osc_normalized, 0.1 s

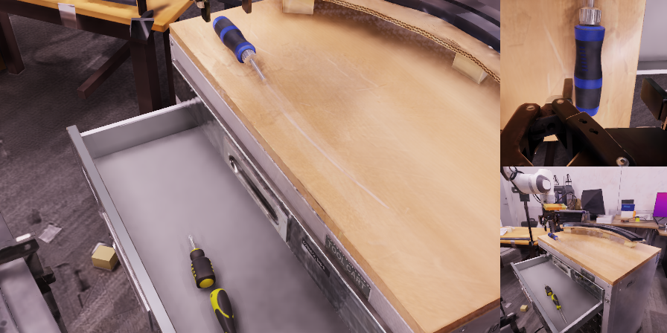R 618 273 72, -1 2 -100, -99 11 1, 68. Camera 189 -477 539, 39 62 -68, 85 -53 0

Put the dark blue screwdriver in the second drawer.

[0.000, 0.000, -0.003, 0.006, -0.007, -0.002, -0.54]
